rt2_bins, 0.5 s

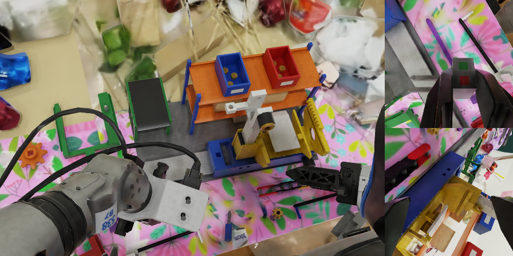R 190 -100 71, 52 74 -43, -9 55 83, 80. L 189 129 91, -1 -35 -94, -83 53 -18, 19. Camera 20 194 715, 40 -21 -89, -28 -95 10

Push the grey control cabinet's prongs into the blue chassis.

0 128 128 128 128 128 128 4 123 105 127 105 142 141 230
